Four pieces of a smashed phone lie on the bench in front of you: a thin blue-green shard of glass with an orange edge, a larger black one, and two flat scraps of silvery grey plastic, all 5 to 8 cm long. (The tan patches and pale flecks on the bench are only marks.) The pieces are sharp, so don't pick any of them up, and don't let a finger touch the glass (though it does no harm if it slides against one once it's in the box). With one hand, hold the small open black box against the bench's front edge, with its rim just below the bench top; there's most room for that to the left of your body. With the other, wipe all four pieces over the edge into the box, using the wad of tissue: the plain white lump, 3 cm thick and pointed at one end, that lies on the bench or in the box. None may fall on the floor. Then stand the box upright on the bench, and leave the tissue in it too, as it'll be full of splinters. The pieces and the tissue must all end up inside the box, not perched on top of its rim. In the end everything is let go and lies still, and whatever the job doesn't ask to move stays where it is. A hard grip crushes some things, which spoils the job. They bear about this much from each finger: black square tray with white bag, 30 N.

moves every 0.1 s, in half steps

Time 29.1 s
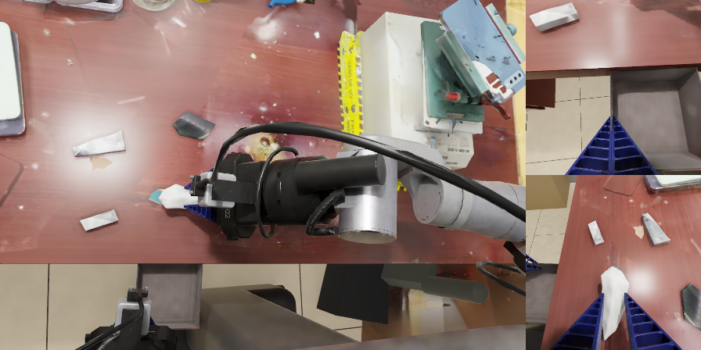C572 R517667266430571500500500600027e627599252 L501685228503578563600500495002e498574148

R494504500
R494504500
R494504500
R494506500
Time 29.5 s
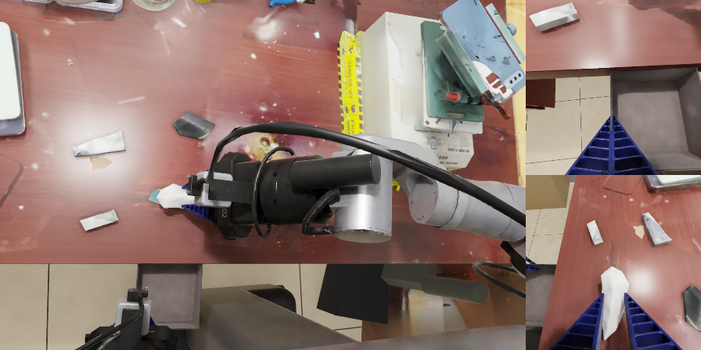C572 R516668267430571500500500600027e626600252 L501685228503578563600500495002e498574148

R494504502
R494504502
R492504503
R492506501
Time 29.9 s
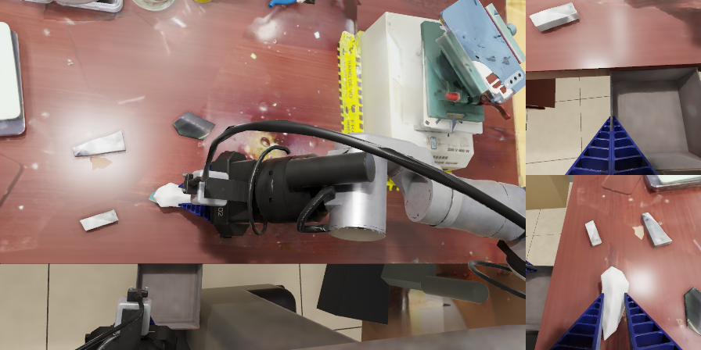C572 R515669267430571500500500600027e625600252 L501685228503578563600500495002e498574148

R494506500
R494504500
R494504500
R494504500
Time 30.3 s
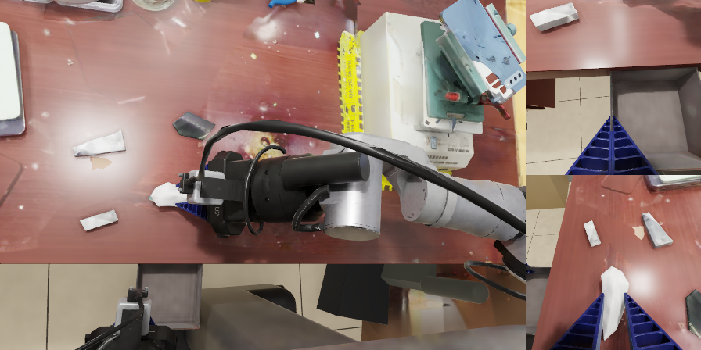C572 R514670267430571500500500600027e624601252 L501685228503578563600500495002e498574148

R494506500
R494504502
R494504502
R494504502
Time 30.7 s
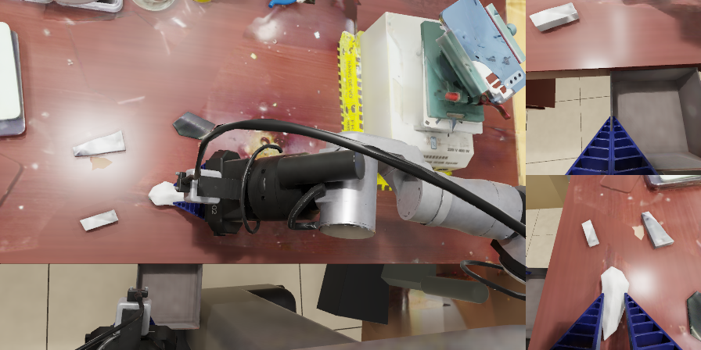C572 R513671268430571500500500600027e623601252 L501685228503578563600500495002e498574148

R494506500
R494506500
R494504500
R496504500
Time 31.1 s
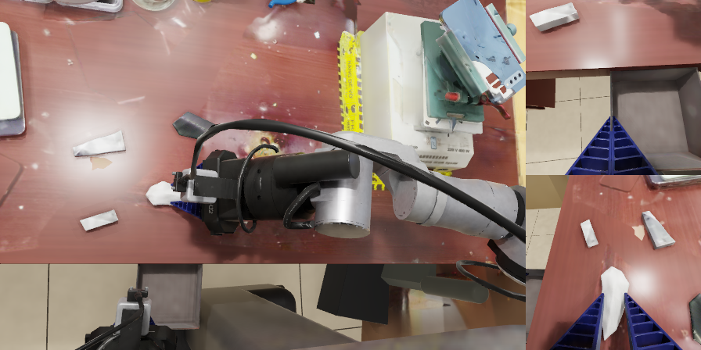C572 R512672268430571500500500600027e621601252 L501685228503578563600500495002e498574148

R498506500
R498506500
R498506498
R498506498
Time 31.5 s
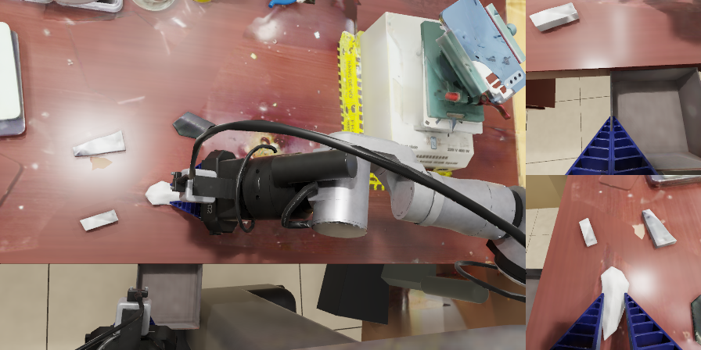C572 R512674268430571500500500600027e621601252 L501685228503578563600500495002e498574148

R500506498
R500508498
R500510498
R500500500
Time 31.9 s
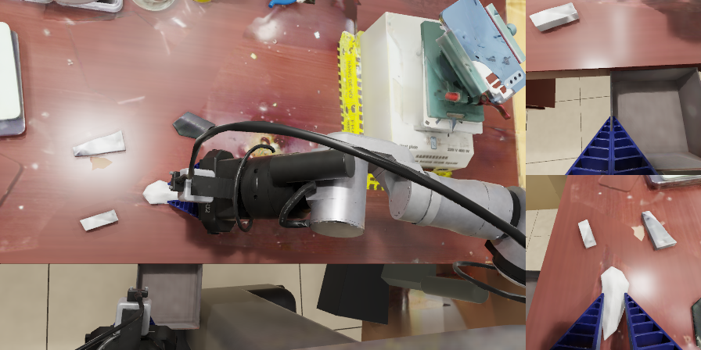C572 R511674269429571500500500600027e620601252 L501685228503578563600500495002e498574148

R500500500
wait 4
R502502498
R502504496
R501504484500498500490
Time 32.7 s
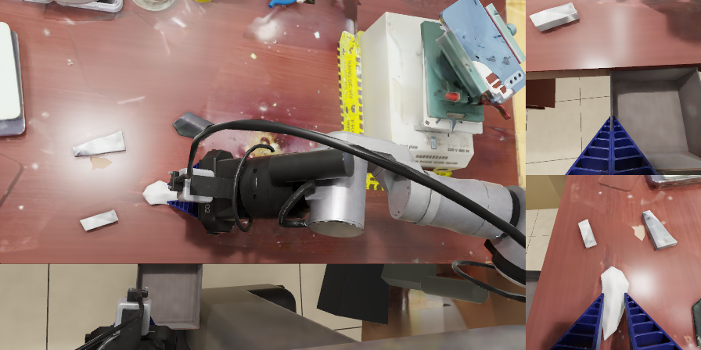C572 R511674268429571500500500600027e620601252 L501685228503578563600500495002e498574148

R502504472500494500490
R503504464500494500490
R503504466500494500490
R503504466
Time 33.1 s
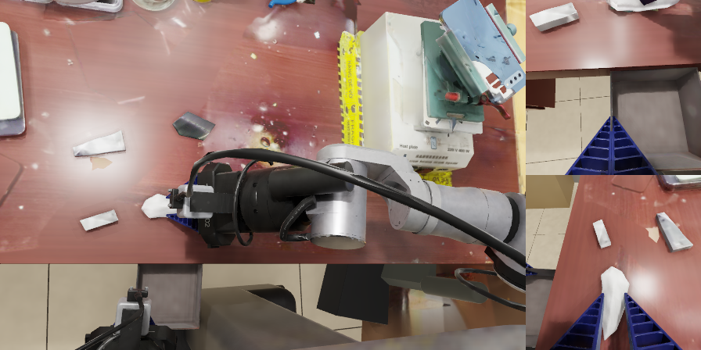C572 R511674263429570498496500600027e621602250 L501685228503578563600500495002e498574148

R504504478
R504504476500496498490
R506504469500494498490
R505504463498494500490
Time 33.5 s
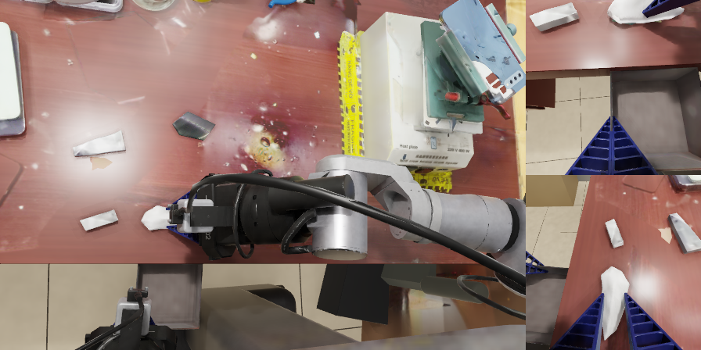C572 R511674258429571496494500600027e622603249 L501685228503578563600500495002e498574148

R505504465500494500490
R503504466500494500490
R504504474
R504504476500496498490
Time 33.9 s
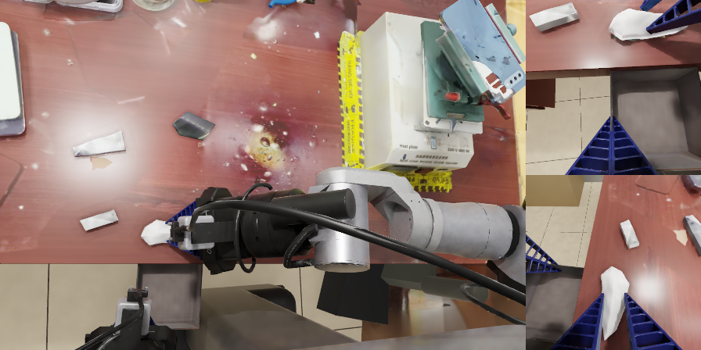C572 R511674253429570494491500600027e622604247 L501685228503578563600500495002e498574148

R506504471500494498490
R505504465500494498490
R505504465500494500490
R503504464498494500490
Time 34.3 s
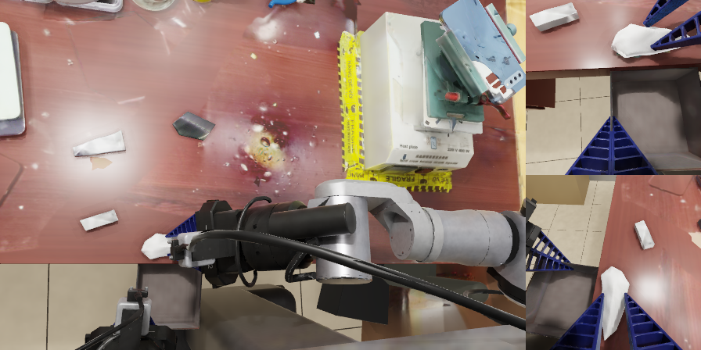C572 R512674247429570491487500599027e623604246 L501685228503578563600500495002e498574148

R504504476
R504504476500496498490
R504504470500494498490
R505504463500494498490
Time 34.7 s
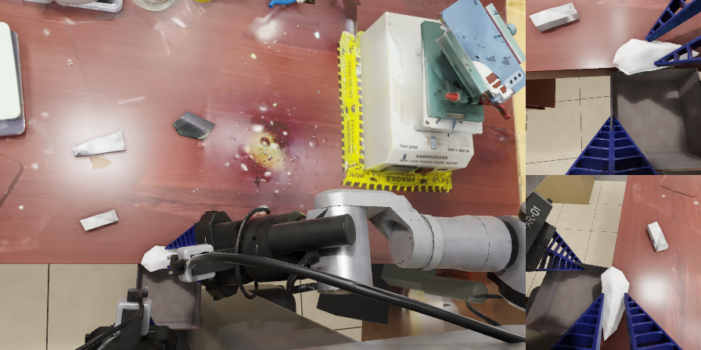C572 R512674243430570489484500599027e623605244 L501685228503578563600500495002e498574148

R505504465500494500490
R503504464500494500490
R504504476
R503456486
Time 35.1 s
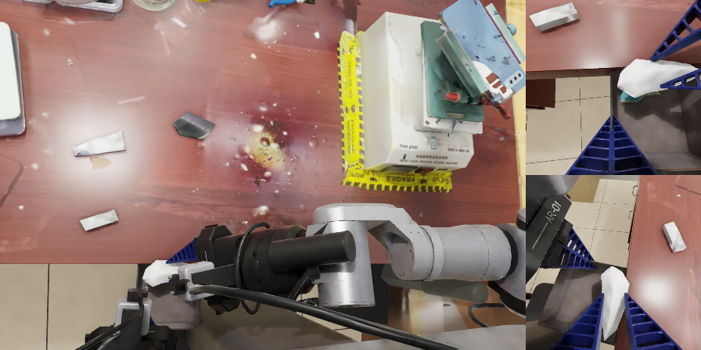C572 R513674237431571487481500598027e624606243 L501685228503578563600500495002e498574148

R502408494
R492426503
R492472503
hold
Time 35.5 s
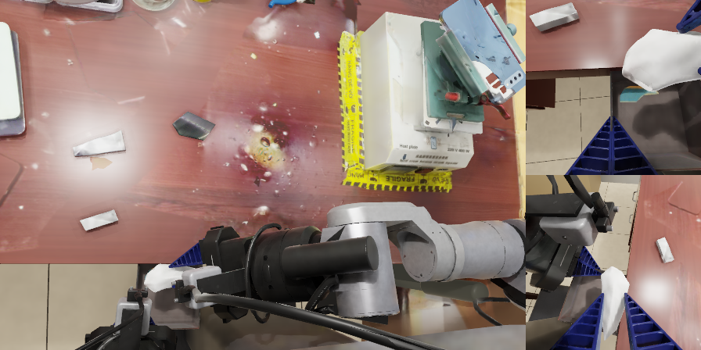C572 R513664237431571487481500598027e625605244 L501685228503578563600500495002e498574148

hold
hold
hold
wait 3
R505506538498512498490e504498504
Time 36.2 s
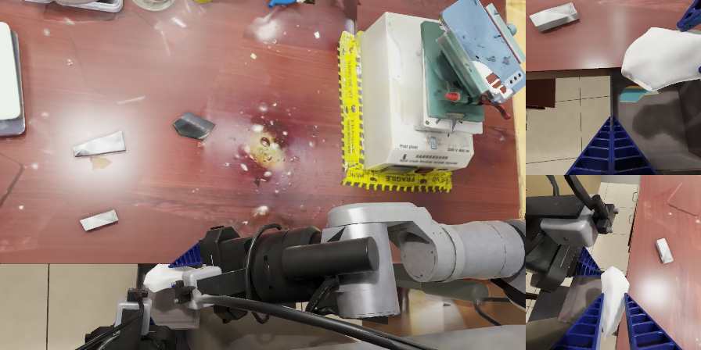C572 R513663238430571488483500598027e626604244 L501685228503578563600500495002e498574148

R522522629498540496490e515492507
R553532729500572496490e527486508
R589530774502586498490e535482507
R607518751504578500490e533484506
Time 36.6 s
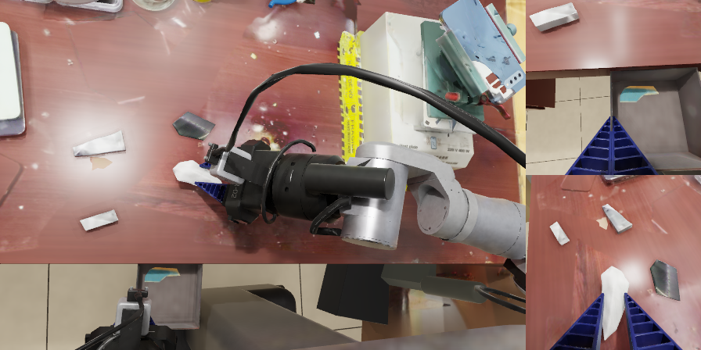C572 R525668282434572522532501595027e630602246 L501685228503578563600500495002e498574148

R585508666504552502490e522488504
R537502567502522502490e510494501
R507500512
hold
